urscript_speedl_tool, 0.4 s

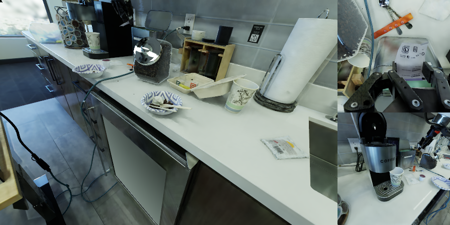R -214 34 877, 30 90 32, -73 0 68, 52. Camera 282, 5 56 82, 100 -10 0

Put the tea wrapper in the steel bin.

speedl(in_tool([-0.115, 0.010, 0.016, 0.00, -0.11, 0.02]), a=5)
rq_move(223)
